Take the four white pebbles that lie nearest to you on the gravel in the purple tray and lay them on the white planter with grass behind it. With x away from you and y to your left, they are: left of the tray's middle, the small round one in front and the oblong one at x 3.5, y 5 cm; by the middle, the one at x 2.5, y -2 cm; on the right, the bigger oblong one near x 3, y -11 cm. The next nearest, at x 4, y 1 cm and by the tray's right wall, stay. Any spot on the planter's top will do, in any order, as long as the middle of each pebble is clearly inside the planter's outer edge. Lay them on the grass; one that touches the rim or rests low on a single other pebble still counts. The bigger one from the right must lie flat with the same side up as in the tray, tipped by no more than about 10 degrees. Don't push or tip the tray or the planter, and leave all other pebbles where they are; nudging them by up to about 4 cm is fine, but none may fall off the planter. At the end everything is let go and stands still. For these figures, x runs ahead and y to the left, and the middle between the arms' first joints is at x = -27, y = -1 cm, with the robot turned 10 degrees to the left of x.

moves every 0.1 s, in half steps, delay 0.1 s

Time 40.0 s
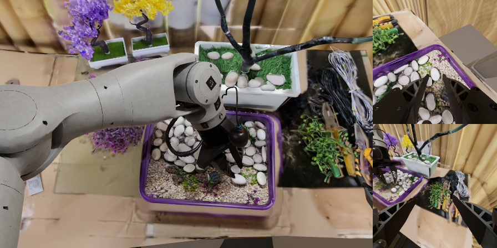C567 R595667295468559574592500539082e563649191 L530695303542579455441486421036e441610295

L505526488
L505526488
L504516492
L502514494
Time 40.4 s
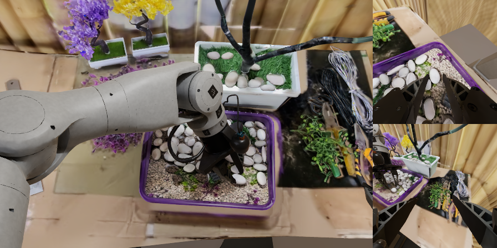C567 R595667295468559574592500539082e563649191 L531699301542579454441485421036e442612295

L504516494
L502516494
L502512494
L500506498500500500494
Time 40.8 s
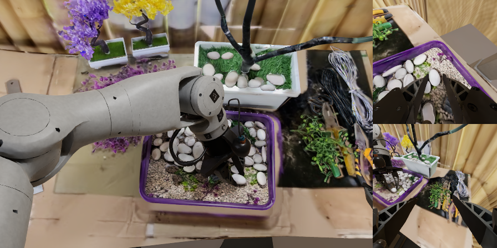C567 R595667295468559574592500539082e563649191 L531701300542579454441485421036e443614295

L500504498500500500494
L500502498500500500488
L500502500500500500488
L500502500500500500488
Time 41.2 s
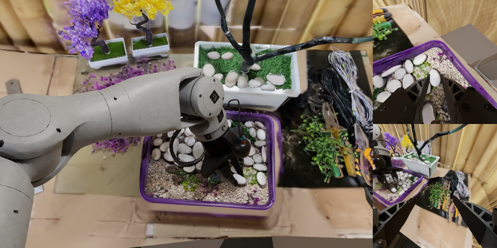C567 R595667295468559574592500539082e563649191 L531701300542579454441485421024e443614294

L500502498500500500488
L500502498500500500494
L500502500500500500494
L498496500500500500494
